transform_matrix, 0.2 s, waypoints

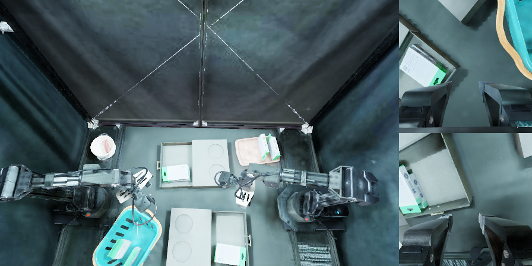R 3 -187 136, -29 0 -96, 89 -36 -27, 34. L 37 222 182, 2 -26 -97, -65 73 -21, 34. Camera -176 11 1138, 45 -1 -90, 2 -100 1
right matrix: 0.343 0.893 -0.290 0.003 0.933 -0.360 -0.004 -0.187 -0.108 -0.269 -0.957 0.136; gripper: 0.034
left matrix: -0.763 -0.646 0.024 0.037 -0.629 0.733 -0.260 0.222 0.150 -0.213 -0.965 0.182; gripper: 0.034

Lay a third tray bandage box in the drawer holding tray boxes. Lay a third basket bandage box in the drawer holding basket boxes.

right matrix: 0.415 0.867 -0.274 0.038 0.898 -0.440 -0.031 -0.208 -0.148 -0.233 -0.961 0.130; gripper: 0.033
left matrix: -0.675 -0.737 0.020 0.014 -0.721 0.655 -0.226 0.236 0.153 -0.167 -0.974 0.181; gripper: 0.033
